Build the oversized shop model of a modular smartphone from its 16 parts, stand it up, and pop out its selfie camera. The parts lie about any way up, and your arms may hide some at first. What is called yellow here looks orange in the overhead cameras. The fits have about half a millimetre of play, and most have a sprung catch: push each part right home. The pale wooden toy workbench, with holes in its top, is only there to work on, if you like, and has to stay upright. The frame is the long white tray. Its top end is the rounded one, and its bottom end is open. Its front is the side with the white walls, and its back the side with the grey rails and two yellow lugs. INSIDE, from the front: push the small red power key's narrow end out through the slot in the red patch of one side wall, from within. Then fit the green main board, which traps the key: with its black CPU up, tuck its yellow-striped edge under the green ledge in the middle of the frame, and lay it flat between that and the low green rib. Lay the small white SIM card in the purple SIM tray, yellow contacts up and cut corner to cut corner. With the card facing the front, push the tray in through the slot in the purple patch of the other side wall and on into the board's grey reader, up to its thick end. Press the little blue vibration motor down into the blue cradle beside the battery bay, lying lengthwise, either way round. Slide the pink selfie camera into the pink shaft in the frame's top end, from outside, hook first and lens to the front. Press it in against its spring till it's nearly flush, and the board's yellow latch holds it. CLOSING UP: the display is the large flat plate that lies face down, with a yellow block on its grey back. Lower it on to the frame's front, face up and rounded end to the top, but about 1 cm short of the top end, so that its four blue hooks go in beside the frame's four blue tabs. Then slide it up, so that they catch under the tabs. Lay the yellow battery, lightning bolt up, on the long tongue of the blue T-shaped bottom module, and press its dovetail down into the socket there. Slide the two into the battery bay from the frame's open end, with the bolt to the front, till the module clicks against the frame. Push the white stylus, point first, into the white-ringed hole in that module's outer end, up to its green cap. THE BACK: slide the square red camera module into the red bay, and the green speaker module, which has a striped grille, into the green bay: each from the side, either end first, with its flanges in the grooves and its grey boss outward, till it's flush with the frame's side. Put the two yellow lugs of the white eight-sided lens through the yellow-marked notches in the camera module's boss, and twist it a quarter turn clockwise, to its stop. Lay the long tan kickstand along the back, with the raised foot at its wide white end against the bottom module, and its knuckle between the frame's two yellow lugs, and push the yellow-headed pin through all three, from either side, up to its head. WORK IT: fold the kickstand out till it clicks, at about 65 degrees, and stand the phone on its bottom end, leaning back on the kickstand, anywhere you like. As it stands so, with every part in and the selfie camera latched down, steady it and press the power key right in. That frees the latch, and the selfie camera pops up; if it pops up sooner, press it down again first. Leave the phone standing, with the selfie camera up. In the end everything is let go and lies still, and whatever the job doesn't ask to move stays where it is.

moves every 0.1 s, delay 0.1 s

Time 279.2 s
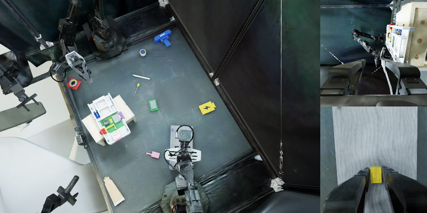C573 R524747276503591541600498496014 L424701341549502413502400499030

R457458517499483498490
R454459519500483498490
R454460520500484498490
R454462521500486499490
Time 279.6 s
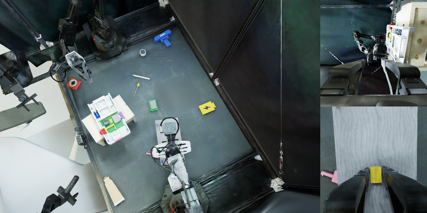C573 R509732281495591542599498515014 L424701341549502413502400499030

R453464522500487499490
R450467522500487499490
R448469523500488499490
R453476522499490498490
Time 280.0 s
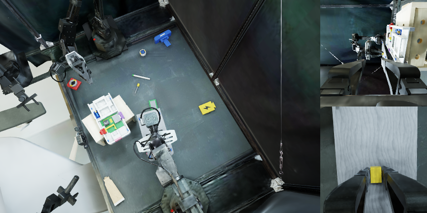C573 R493718288488590542595498530014 L424701341549502413502400499030

R458482520499492498490
R462486519500493499490
R464489518500494499490
R465491517500495499490
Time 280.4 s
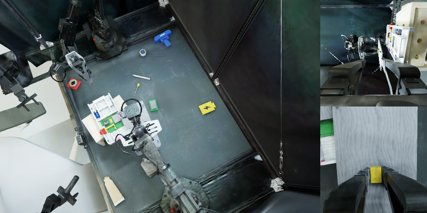C573 R479710293484590540592499540014 L424701341549502413502400499030

R465493517500495499490
R466493517501495499490
R463494518501495499490
R461494518500495499490
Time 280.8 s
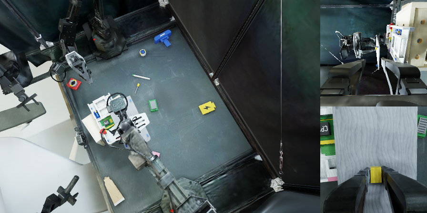C573 R467706297481590539589499545014 L424701341549502413502400499030

R462495518500496500490
R472497515
R477498513
R479499513501499499490
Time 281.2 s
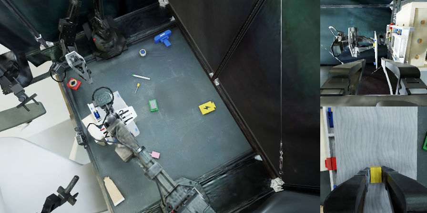C573 R457703302479590538587500549014 L424701341549502413502400499030

R481499512
R484500511
R487499510
R488500509
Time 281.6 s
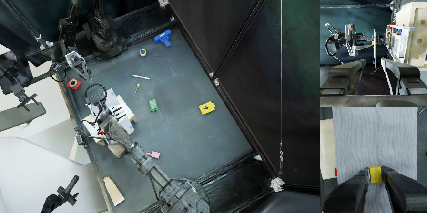C573 R451702304479590538587500550014 L424701341549501413502400499030

R491501508501499499490
R491501508
R491501509
R490500509
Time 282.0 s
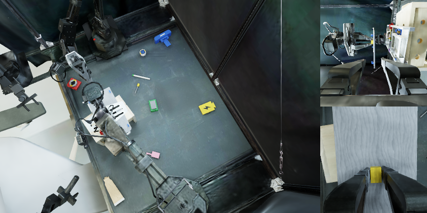C573 R449701305479590538587500550014 L424701341549501413502400499030

R492502506
R495502506
R497503505
R496503505
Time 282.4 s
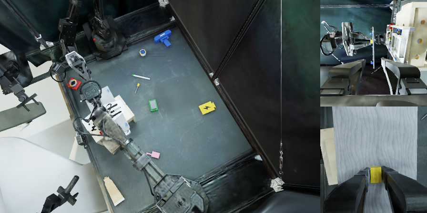C573 R447701306479590537587500550014 L424701341549501413502400499030

R496502505
R497503504
R497503504
R497503504
R497503504
R497502504
R497502505
R497502504
R497502504
R498503503
R498502503
R498502503
R498502503
R498502503
R497501503
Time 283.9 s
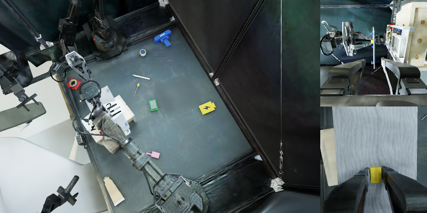C573 R447701306479590538587499550014 L424701341549501413502400499030

R498500503
hold
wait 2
L503501496
L507501492
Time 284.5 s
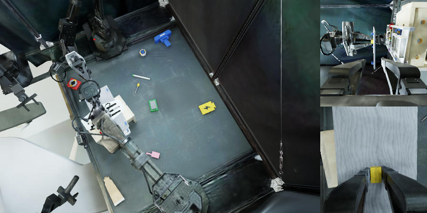C573 R447701307479590538586499550014 L424701341549502413502400499030

L514502486
L517502484500499501500
L514501486
L510499486
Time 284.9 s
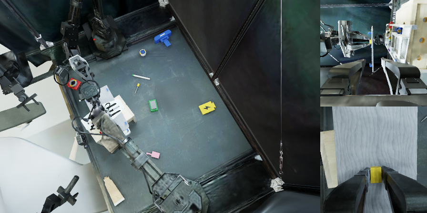C573 R447701307479590538586499550014 L428702337549502413502400498030

L508498487
L507498488
L506498491
L506497491
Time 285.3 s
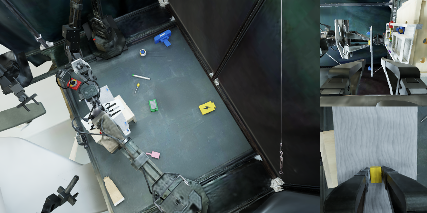C573 R447701307479590538586499550014 L431703333549503413502400498030

L505497491
L506497491
L504497493
L504497495
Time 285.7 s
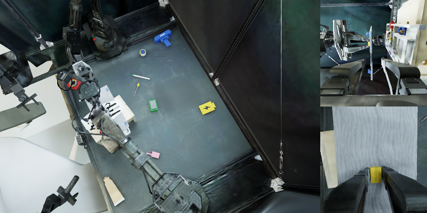C573 R447701307479590538586499550014 L432703331548503413502400498030

L503498496
L503497497
L502497498
L502497498
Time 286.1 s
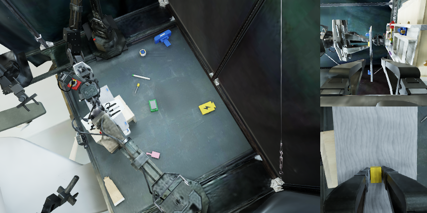C573 R447701307479590538586499550014 L433703330548503413502400498030

L501497498
L501497498
L501497498
L501497498
L501497499
L502497499
L502497499
L502498499
L502497499
L502497499
L502497499
L501498499
L501497499
L501498499
L502498499
L501498499
L502498499
L502498499
L503498497
L504498496
L504498496
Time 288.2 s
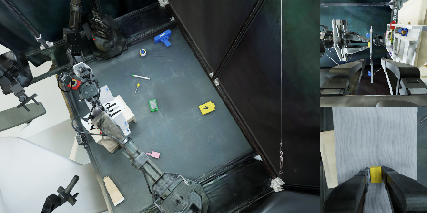C573 R446701307479590538586499550014 L433703329548503413502400498030

L502498498
L501499499500500501471
L501498499500500501471
L502497499499499500484
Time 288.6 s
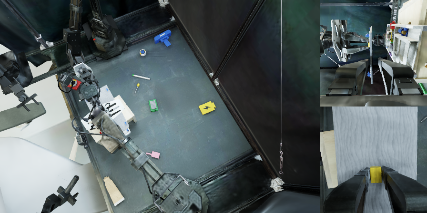C573 R446701307479590538586499550014 L433703329548503412502400498011

L502498499
L502498499
L502499500
L502498500
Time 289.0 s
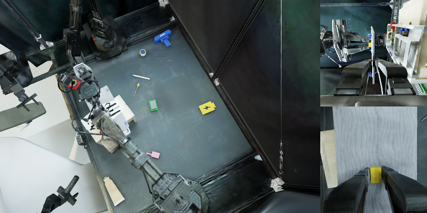C573 R447702307479590538586499550014 L433703328548503413502400498005

L502498500
L502498500
L502499500
L502498500
L502498500
L502498500
hold
L502498500
L501498499
L502498500
L502499499
L501498499
L502499499
R501500500500500500519 L502499499
R500500500500500500519 L502499499
R501500500500500500515 L501499500
L500498500
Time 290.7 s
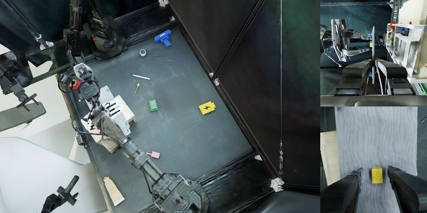C573 R446701307479590538586499550030 L433703328549503413502400498004

L500498499
R502501499
R502501499 L500498499
R503496496
R504492495
R506484491501501499500 L500498499
